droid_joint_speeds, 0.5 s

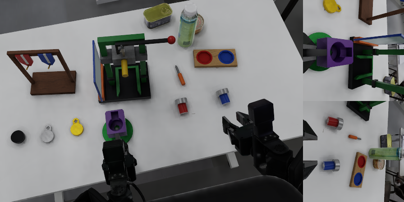R joints 19 -53 22 -123 -55 21 -32, 374 -236 117, 76 13 -64, 17 -98 0, 35. L joints 1 31 -54 -105 43 9 53, 368 91 57, 82 0 -58, 0 -100 0, 12. Camera 136 32 900, 39 -6 -92, -16 -99 0

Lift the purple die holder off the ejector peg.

[0.00, 0.00, 0.00, 0.00, 0.00, 0.00, 0.00, 0.66, -0.09, -0.28, -0.10, 0.19, -0.09, 0.06, 0.04, 1.00]
